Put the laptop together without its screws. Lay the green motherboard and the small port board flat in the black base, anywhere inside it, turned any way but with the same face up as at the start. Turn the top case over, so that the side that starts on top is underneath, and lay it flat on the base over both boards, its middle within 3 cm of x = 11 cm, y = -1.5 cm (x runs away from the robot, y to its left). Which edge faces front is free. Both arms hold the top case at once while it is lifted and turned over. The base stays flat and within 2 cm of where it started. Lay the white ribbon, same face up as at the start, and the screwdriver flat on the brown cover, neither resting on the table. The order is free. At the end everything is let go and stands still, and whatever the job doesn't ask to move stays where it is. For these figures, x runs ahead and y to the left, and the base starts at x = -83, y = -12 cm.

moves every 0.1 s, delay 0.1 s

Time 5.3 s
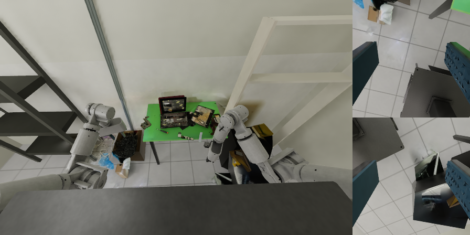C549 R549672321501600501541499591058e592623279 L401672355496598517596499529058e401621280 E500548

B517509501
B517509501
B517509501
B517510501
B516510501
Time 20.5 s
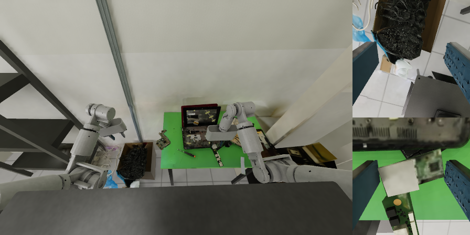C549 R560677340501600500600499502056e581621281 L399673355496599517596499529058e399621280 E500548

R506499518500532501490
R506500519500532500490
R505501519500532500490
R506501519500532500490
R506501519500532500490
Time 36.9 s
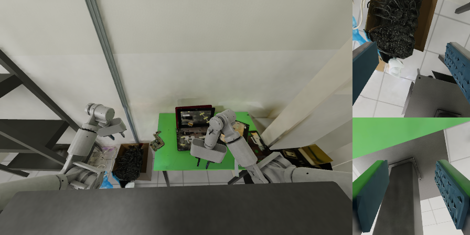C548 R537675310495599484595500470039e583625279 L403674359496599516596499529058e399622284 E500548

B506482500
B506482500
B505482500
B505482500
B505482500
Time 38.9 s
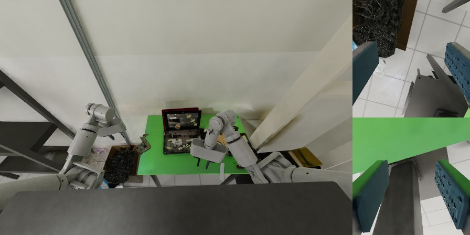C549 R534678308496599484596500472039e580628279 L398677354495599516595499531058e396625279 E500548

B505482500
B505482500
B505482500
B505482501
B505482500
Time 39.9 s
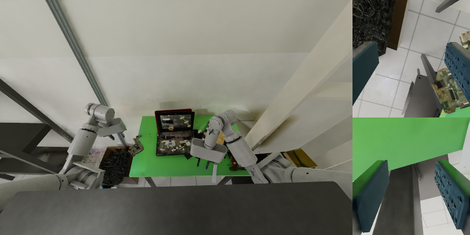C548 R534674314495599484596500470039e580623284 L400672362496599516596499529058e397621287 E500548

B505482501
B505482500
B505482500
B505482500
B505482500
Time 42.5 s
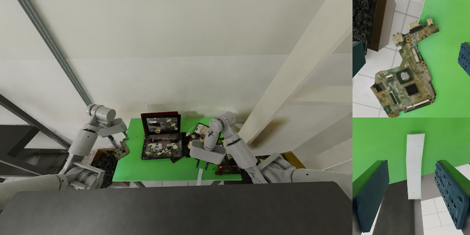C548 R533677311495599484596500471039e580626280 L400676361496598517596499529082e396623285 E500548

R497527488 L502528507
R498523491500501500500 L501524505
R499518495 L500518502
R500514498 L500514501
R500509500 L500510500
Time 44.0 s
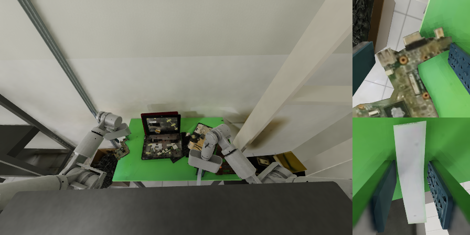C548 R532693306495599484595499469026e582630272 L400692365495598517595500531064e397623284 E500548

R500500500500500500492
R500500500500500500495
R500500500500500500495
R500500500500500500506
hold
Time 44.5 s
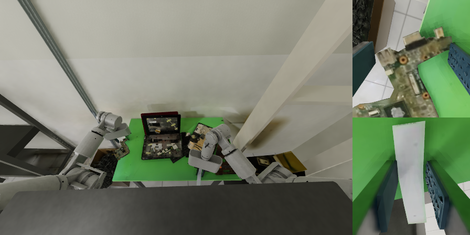C548 R532693306495599484595499469023e582630272 L400692365495598517595500531064e397623284 E500548

hold
hold
L500500500500500500526
L500500500500500500526
L500500500501500500516
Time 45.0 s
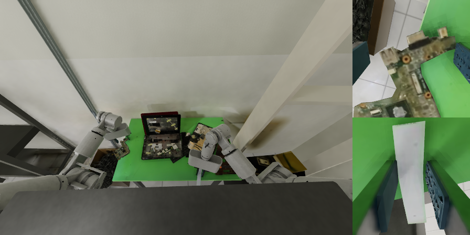C548 R532693306495599484595499469023e582630272 L400692365495598517595500531074e397623284 E500548

hold
hold
hold
hold
L500502500
L500503500
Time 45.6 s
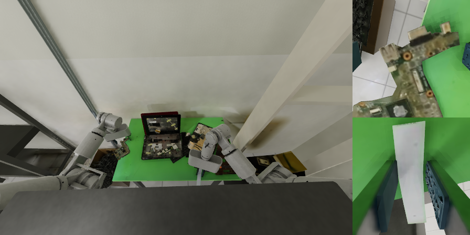C548 R532693306495599484595499469023e582630272 L400693364495599516595500531089e397623284 E500548

L500502500500500500473
L500501500500500500473
L500500500500500500484
L500500500500500500492
L500500500500500500492
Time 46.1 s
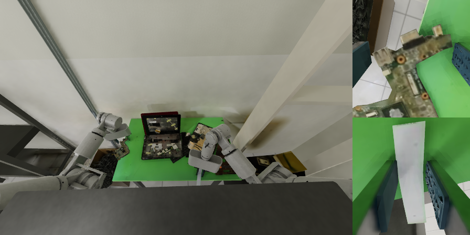C548 R532693305495599484595499469023e582630273 L400693364495598517595499531071e397623284 E500548

L500500501500500500492
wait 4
R500490500500499500500 L501497500
R501479500500498500500 L502494500
R509475505502486501500 L511486500499504500490
R517475509503475501500 L519479500499508500490
R524483511503471500500 L529478499500513500490
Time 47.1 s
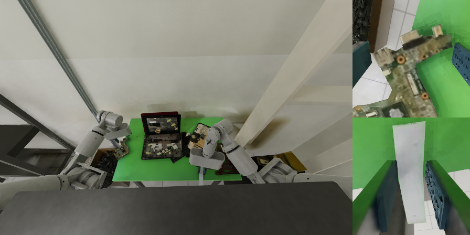C548 R534684306497599484599500484023e584628277 L403689364495599516596500528071e398623285 E500548

R527490513503467500500 L537481496499518500490
R529493514503466500500 L546487493499523500490
R529494514503467500500 L551491492499526500490
R529496514502467500500 L552493491498527500490e506493509
R528497514502466500500 L552494491498527500490e506491512
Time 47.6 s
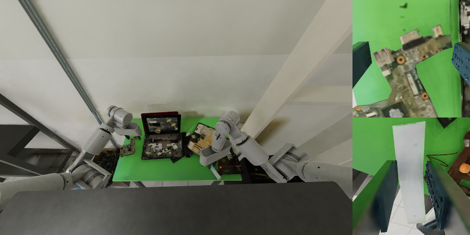C548 R549679313505599490588500547023e598623287 L427681361502599515599500486071e404621288 E500548

R528499513501466498500 L551496491500527499490
R528501512499467497500 L551497492501526499490
R527502513499467497500 L552499491501526499490
R527504513499467497500 L553499491501526499490e512487512
R527504513499468498500 L551501491501526499490e512484514
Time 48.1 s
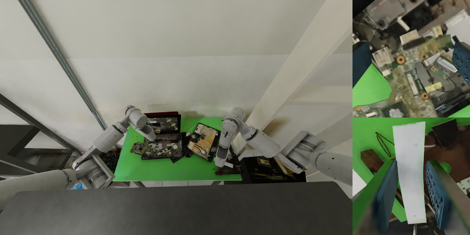C548 R564679321514599496539499592023e611615294 L455679357510599512579499439071e411616293 E500548

R526504513499468498500 L549501492501525499490
R519503509499477498500 L537501494501518499490
R513502506500486498500 L525500497501512499490
R506502503500493499500 L512500499500505500490e502492507
Le497495506
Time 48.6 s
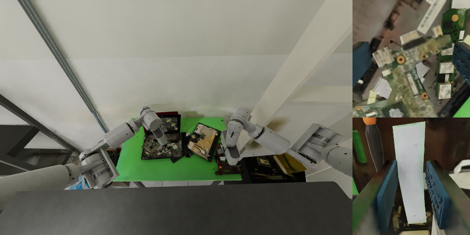C548 R574681326518598501496500600023e620610297 L475680354515598509553499415071e417610297 E500548

hold
hold
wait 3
R501506498 L500505504
R501512496 L501510509
R501516496 L501514508
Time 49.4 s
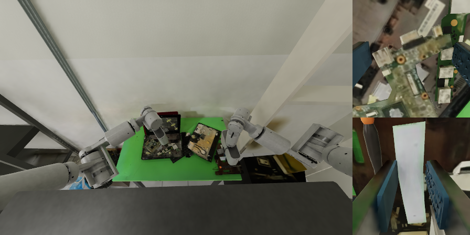C548 R574682326518598501495500600023e620610296 L476681355515599509553500415071e417608299 E500548

R501519497 L501517506
R501516498 L501515503
R501512499 L502512501e498498503
R500507500 L501508500e497497504
R500504500 L499504501
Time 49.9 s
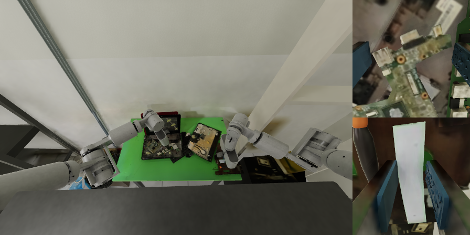C548 R575690325518598501496500600023e620613294 L477688357515598509553499415071e419607300 E500548

R500502500500500500514 L499502501500500500514
R500501500500500500511 L500500500500500500510
hold
hold
hold
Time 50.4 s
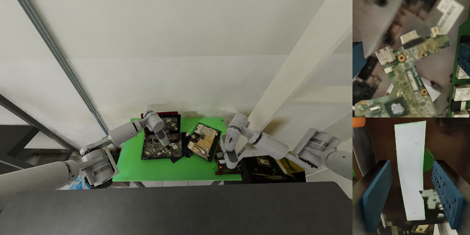C548 R575690325518598501496500600034e620613294 L477688358515598509553499415081e419606300 E500548

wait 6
R500498500 L500495500
R500496500 L500490500
R500492500 L505482497498497499500
R500489500 L509475493495493498500
R500488500 L524476482488482496475
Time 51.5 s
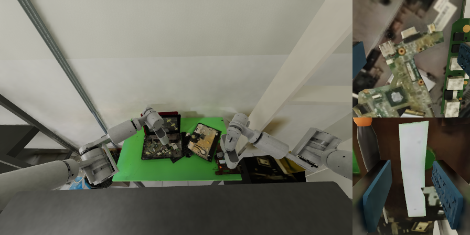C548 R575689324518598501495500600034e620613294 L476685357515599508555498416081e418605301 E500548

R500489500 L540479470482472493475
R498488501500500500523 L542486469479468491486e518487502
R497487500500500500523 L538494471477465491500e510491502
R495487500500500500513 L538497472477465491500
R493487500 L538499472477465491500
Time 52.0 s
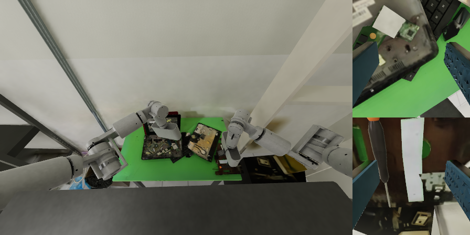C548 R574682324519598501495500600057e620610296 L497675343533593485588464469057e427600301 E500548

R492487500 L538500472477465491500
R492487500 L538500472477465490500e489530482
R493487500 L537500472477466491500e486535477
R493488501 L534501473478467491500
R494491501 L525502479484476494500
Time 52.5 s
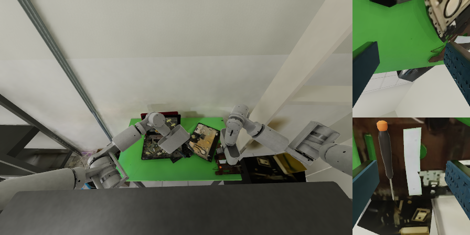C548 R571675324519598501495500600057e617609299 L517674330560577479577451541056e426611293 E500548

R496494500 L516503485490485496500
R498497500 L508501493495492498500e490508495
L501501498e489501505
hold
hold
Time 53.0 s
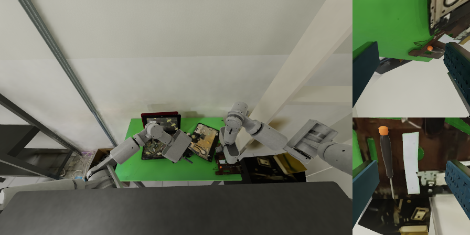C548 R569672324519598501495500600057e615608300 L525674323571569484559456568056e424621284 E500548

hold
R498500503501500501500e500501500
R493498513503499502500e495502500
R487495526505499503500e489503501
R482491537507499505500e483504502
R480488547508499505500e478504502
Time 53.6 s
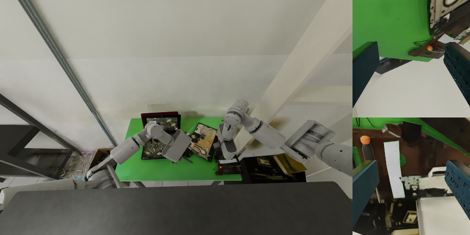C548 R566671330516599505494495600057e613608301 L525674323571569484559456568056e424621284 E500548

R481486552509499504500e473504502
R485484554510499504500e471504501
R491484554509500503500e469504501
R498487550507500501500e466502501
R504491543504500500500e466501500
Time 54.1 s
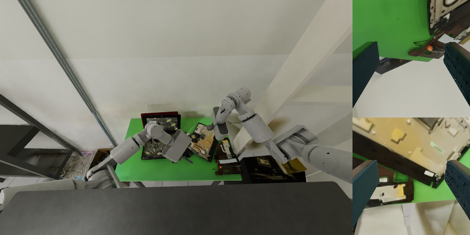C548 R557662361507597523492477597057e597610301 L525674323571569484559456568056e424621284 E500548

R510497535501500499500e465499499
R515504525499498497500e466499498
R517511514497497496500e468498497
R517517504494497496500e470497497
R515521495491496496500e472495497
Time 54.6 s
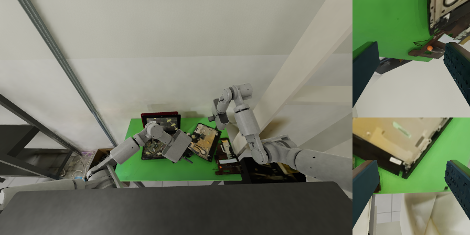C548 R563662376511596524487477597057e580610300 L525674323571569484559456568056e424621284 E500548

R512523488490494496500e474495497
R509523484490493497500e478496496
R506521482491494498500e482496496
R503518483492494499500e485497497
R501514486494495499500e489497498
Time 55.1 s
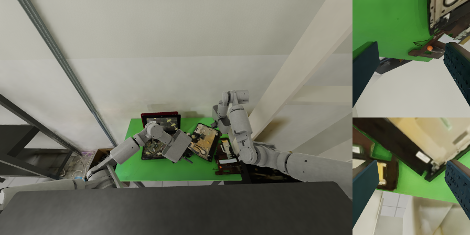C548 R570673370516598508475496597057e568607298 L525674323571569484559456568056e424621284 E500548

R500508492497498499500e494499499
R500503497e498499500
hold
hold
hold
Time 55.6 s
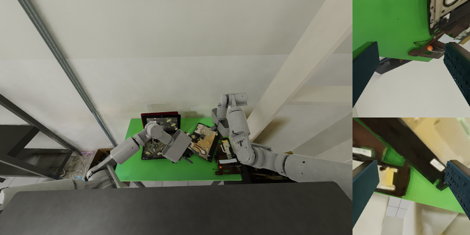C548 R570677366517599503471502596057e565607297 L525674323571569484559456568056e424621284 E500548

hold
B506499500
B511497500
B515496500
B518495500
B518495500
B518495500
B518495500
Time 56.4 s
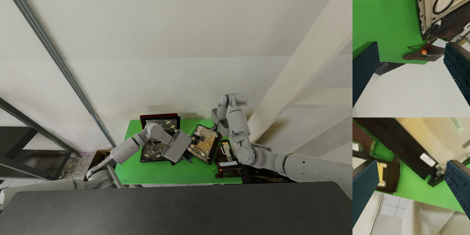C549 R571677365517599503471502596057e565606296 L526674323570569484559456568056e425620284 E500548

B518495500
B518495500
B519495500
B519495500
B519495500
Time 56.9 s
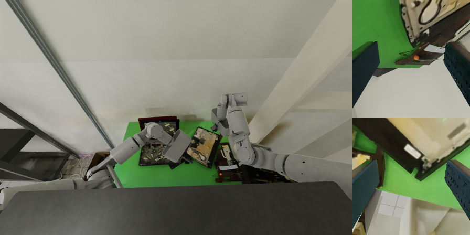C549 R570679365517599503470502595057e565608295 L525675322571569484558456569056e425622281 E500548

B518495500
B513496500
B508498500
hold
hold
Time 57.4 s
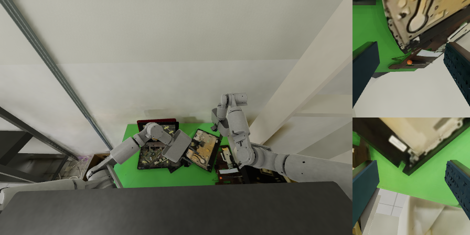C549 R570677367517599503472502596057e564607298 L524674325570569483559456568056e423620286 E500548

hold
hold
R502505500500500500534 L503505499
R504510500499500500534 L506510498
R508518499499500501523 L512517496
R511525499500500501510e520513498 L516523494500501500500e503492510
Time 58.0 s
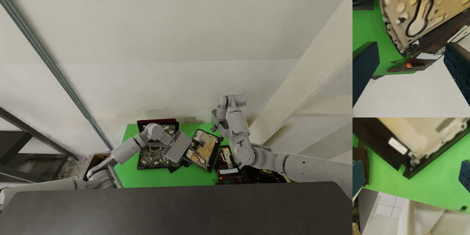C549 R570680367516599503471502596086e565607298 L526677325571569484559456568056e424620286 E500548

R509522499e519511499 L512521496e500490513
R506518499 L507518500
R502515500 L504514501
R501513500 L502509501
R501508500 L501506501e497494509
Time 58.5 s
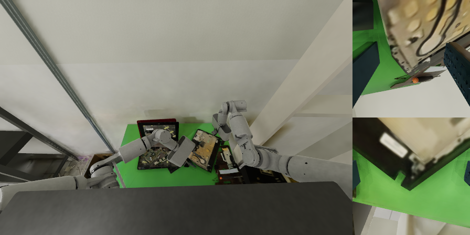C549 R573690367516599503471502596091e570610298 L530687323570569483560456567056e427616289 E500548

R501505500e509502502 L501505500e495495509
R500504500e510502502 L499504500
R501502500 L499502500
R501502500500500500495
R500501500500500500495
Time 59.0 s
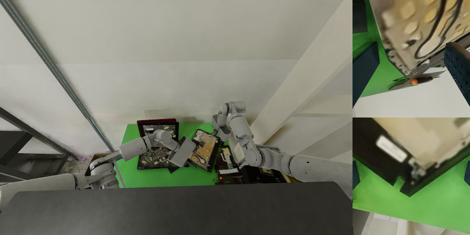C549 R573692367515599503471502596091e573611298 L531688323570569483559456567056e427615292 E500548

R500502498500500500492
R500501500500500500492
R500501500500500500492
R500500500500500500492
R499501499500500500492
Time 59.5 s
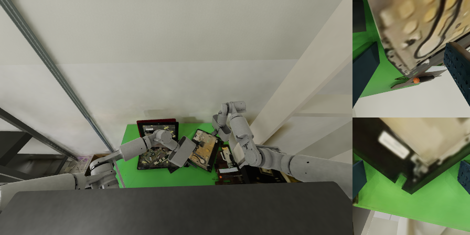C549 R574692367516599503470502595078e573611298 L531688323571569483559456567056e427615292 E500548

R500500500500500500492
R500501500500500500492
R500501500500500500492
R500500500500500500492
R499501499500501500492
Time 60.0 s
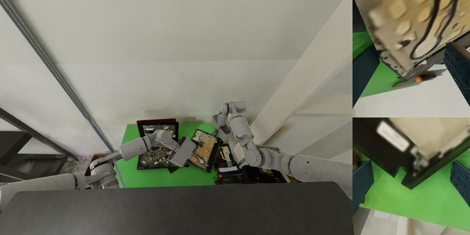C549 R574692367516599503470502595066e573611298 L531688323571569483559456567056e427615292 E500548

R499501499500501500492
R500501500500500500495
hold
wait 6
L500498500501500499500
L501496501
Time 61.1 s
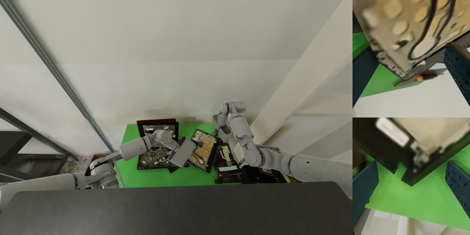C549 R574692367516599503471502596058e573611298 L531688323571569483559455567056e426615291 E500548

L500494501503501496500
L500491500505501492500
L499489500507501488500
Re507501501 L498487499509502485500
Re508501502 L498486500511502483500
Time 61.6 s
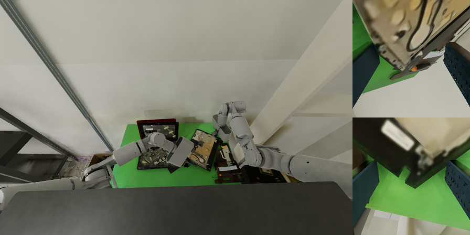C549 R574692367516599503470502595057e573611298 L531683324580559488553440560056e419621287 E500548

L498485500512502482500e477516485
L498485500512501482492e481513485
L498487500512500483492
L500488501511499485484
L502488503510498486486
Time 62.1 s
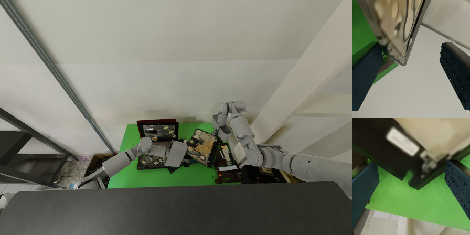C549 R574692367516599503471502596057e575611299 L530675324594533497531413539046e411629278 E500548

L502490501507498489482
L502491500505498491486e502502495
R499500499500500500509e506501501 L501495500503499495470e499500500
R499501499500500500509e506501501 L500499501500500499474
L500500500500500500485
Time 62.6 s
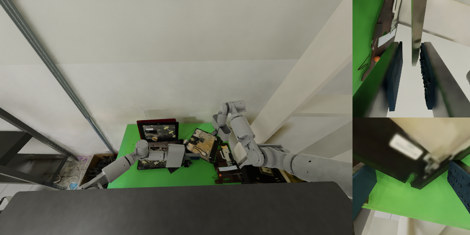C549 R574691367516599503471501596061e576612299 L531671325598517503516406529015e412632273 E500548

L500500500500500500488
L501500499500500500488
L501500500500500500488
L500500500499499497490
L500499500499498494490
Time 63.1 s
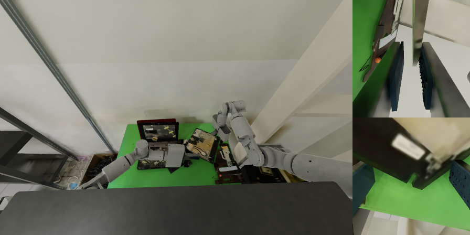C549 R573692368516599504471501596065e576612299 L530671325598517503516406529013e412631273 E500548

L501499500499499496490
hold
hold
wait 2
R502499500499500500506
R503497501499500500506
